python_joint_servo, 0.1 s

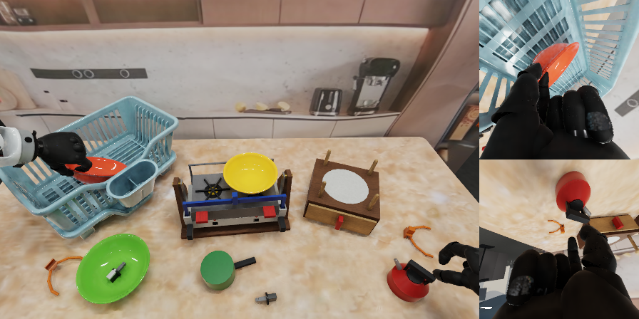R joints -133 -68 121 -120 -48 9 17, 325 -425 135, 45 46 -77, -70 71 2, 24, tips -4 -136 184, -6 -164 184, -10 -140 106, 3 -137 95, 18 -130 87. L joints 31 -35 -29 -48 88 -47 26, 556 450 158, -15 7 -99, 86 -49 -16, 4, tips 4 147 174, 3 160 171, -15 141 92, 4 140 85, 17 139 82. Camera 92 -13 692, 70 2 -71, 2 -100 -1
right.servo_j([-2.329, -1.191, 2.105, -2.099, -0.839, 0.153, 0.303])
right.gripper.move(0.024)
right.move_thumb(-0.004, -0.136, 0.184)
right.move_index(-0.006, -0.164, 0.184)
right.move_middle(-0.010, -0.140, 0.106)
right.move_ring(0.003, -0.137, 0.095)
right.move_little(0.018, -0.130, 0.087)
left.servo_j([0.550, -0.609, -0.500, -0.840, 1.532, -0.822, 0.450])
left.gripper.move(0.004)
left.move_thumb(0.004, 0.147, 0.174)
left.move_index(0.003, 0.160, 0.171)
left.move_middle(-0.015, 0.141, 0.092)
left.move_ring(0.004, 0.140, 0.085)
left.move_little(0.017, 0.139, 0.082)

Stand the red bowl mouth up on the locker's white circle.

right.gripper.move(0.029)
left.servo_j([0.520, -0.598, -0.433, -0.851, 1.479, -0.801, 0.439])
left.gripper.move(0.000)
left.move_thumb(0.003, 0.146, 0.175)
left.move_index(0.003, 0.161, 0.171)
